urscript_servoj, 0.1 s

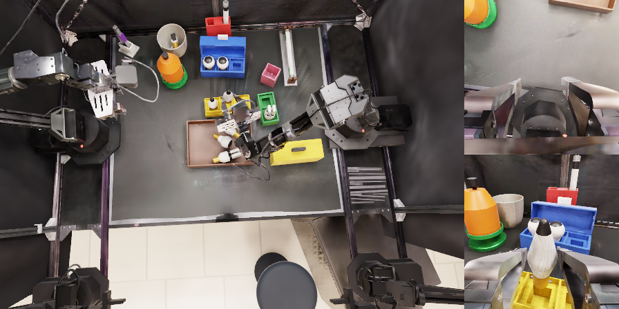R joints 18 32 20 -84 83 141, 88 -29 117, 94 29 -17, 29 -96 0, 32. L joints 7 -39 32 2 87 -5, 33 282 253, 3 -15 -99, -99 -15 0, 47. Camera -287 -21 1020, 19 -1 -98, -6 -100 0
servoj([0.3182, 0.5516, 0.3506, -1.4629, 1.4501, 2.4594]) # right
rq_move(134) # right
servoj([0.1149, -0.6831, 0.5653, 0.0332, 1.5108, -0.0815]) # left
rq_move(81) # left

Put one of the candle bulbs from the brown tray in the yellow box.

servoj([0.3136, 0.5336, 0.3372, -1.4191, 1.4289, 2.4105]) # right
rq_move(255) # right
rq_move(82) # left
